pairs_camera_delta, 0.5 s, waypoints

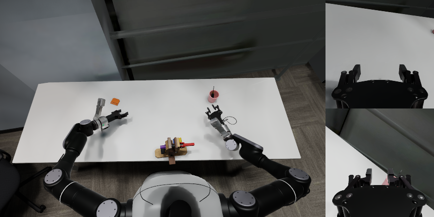R 297 -3 1120, -35 -82 46, 77 -53 -35, 26. L -260 26 1190, 64 -34 69, 77 22 -60, 65. Camera 1159, -2 -43 -90

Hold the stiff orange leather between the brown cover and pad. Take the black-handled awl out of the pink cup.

R: position x=+38 y=-103 z=+58 rotation rx=-19.2 ry=-6.9 rz=+28.4 grip=+1 | L: position x=-101 y=-50 z=+72 rotation rx=+21.9 ry=-21.1 rz=-4.1 grip=+1
